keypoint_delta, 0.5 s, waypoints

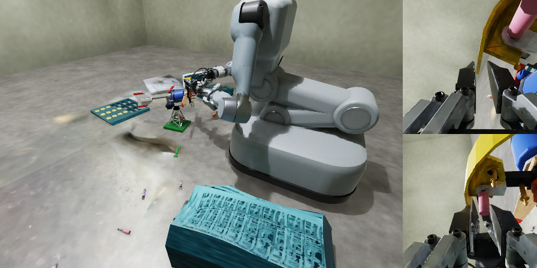R -27 423 1319, -84 8 -53, 12 99 -5, 21. L -99 421 1269, -68 -13 72, 21 91 36, 13. Camera 770, 0 54 84, 100 -1 0

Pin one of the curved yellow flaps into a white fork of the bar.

R539524406471475628457434631 L500500500501505502499496498
